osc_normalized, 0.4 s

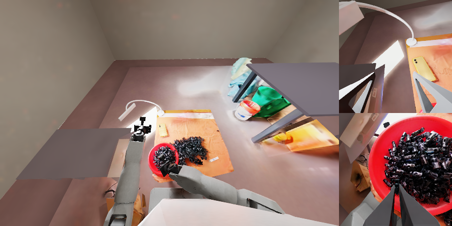R 315 114 69, 28 39 -88, 61 -77 -15, 9. L 607 289 224, 81 9 -58, 1 -99 -15, 89. Base. Camera 160 60 938, 64 1 -77, 0 -100 0

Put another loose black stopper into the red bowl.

[-0.015, 0.106, -0.055, 0.015, 0.021, 0.065, 1.00, 0.000, 0.000, 0.000, 0.000, 0.000, 0.000, -0.98, 0.000, 0.000, 0.000]
